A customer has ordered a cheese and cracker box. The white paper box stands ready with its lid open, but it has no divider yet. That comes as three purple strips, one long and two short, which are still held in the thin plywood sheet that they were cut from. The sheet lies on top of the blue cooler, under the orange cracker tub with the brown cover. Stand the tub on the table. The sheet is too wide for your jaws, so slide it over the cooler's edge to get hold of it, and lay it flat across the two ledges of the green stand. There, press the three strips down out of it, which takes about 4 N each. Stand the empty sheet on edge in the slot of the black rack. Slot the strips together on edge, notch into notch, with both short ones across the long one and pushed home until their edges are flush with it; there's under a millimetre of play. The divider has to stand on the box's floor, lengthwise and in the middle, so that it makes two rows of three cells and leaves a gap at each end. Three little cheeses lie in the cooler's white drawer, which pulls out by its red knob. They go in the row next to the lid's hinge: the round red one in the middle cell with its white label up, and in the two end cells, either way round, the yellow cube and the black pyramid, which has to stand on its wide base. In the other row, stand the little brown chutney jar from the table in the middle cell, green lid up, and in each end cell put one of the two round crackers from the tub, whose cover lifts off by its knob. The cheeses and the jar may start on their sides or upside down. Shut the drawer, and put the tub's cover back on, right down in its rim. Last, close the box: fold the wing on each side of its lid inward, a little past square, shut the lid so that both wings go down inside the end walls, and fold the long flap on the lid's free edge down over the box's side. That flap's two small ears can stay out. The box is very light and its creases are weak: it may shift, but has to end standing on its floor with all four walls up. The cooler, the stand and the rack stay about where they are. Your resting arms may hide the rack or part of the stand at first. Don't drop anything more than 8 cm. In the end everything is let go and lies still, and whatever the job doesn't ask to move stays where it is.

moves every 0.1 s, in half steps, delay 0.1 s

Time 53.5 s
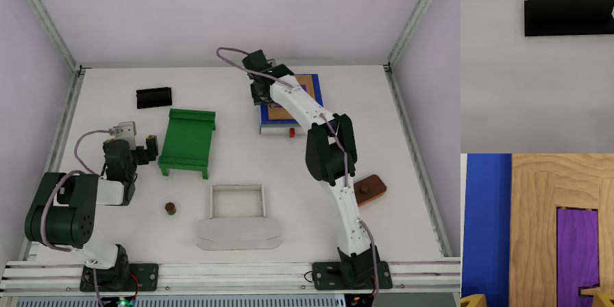C561 R531720428520583553597476500049 L424725391493542591600498508093

R498510501
R497510499
R499510498
R511510498
R523510500
R534510498
R541510491494498499500
R553510491492498498500
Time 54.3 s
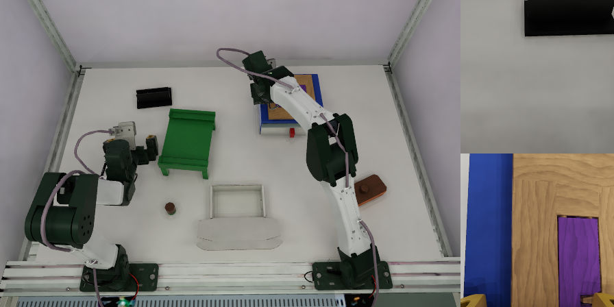C561 R531720429519581556597477499049 L424725391493542591600498508093

R562510490491498496500
R569510490489498497500
R570510487487498498500
R564510486486496497500
R560510484486496497500
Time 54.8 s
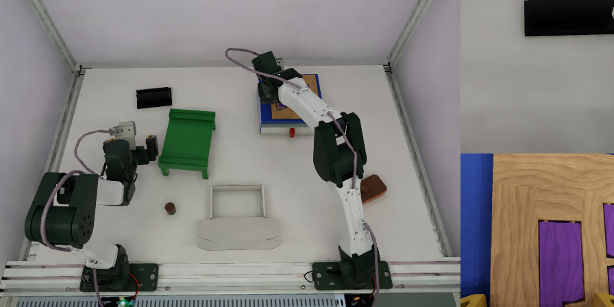C561 R538720430520580557597478498049 L424725391493542591600498508093

R552510482486496497500
R544510480486496497500
R542510481486496497500
R544510480486496497500
R548510479485496498500
